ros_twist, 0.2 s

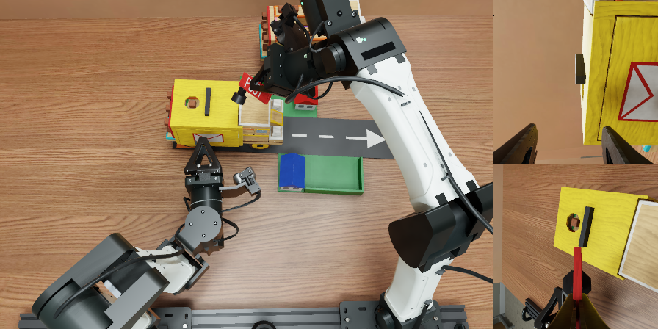R 392 13 278, 16 68 -72, 12 -73 -67, 4. L 320 113 170, 100 5 -1, -1 0 -100, 46. Camera 18 44 908, 34 -2 -94, -3 -100 1

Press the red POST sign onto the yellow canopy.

right_twist: {linear: {x: 0.026, y: 0.050, z: -0.001}, angular: {x: 0.00, y: -0.49, z: 0.48}}
right_gripper: {position: 0.000}
left_twist: {linear: {x: 0.000, y: 0.000, z: 0.000}, angular: {x: 0.00, y: 0.00, z: 0.00}}
left_gripper: {position: 0.046}
